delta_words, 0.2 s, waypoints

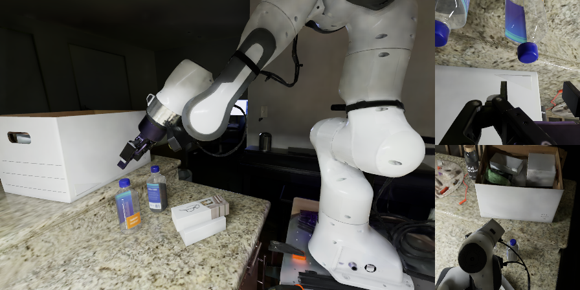R -268 168 500, -66 75 10, -14 0 -99, 65. Camera 407, 0 24 97, 100 2 0

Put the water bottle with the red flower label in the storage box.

R right 3 down 21 near 3 ccw 1 tipright 1 close 1
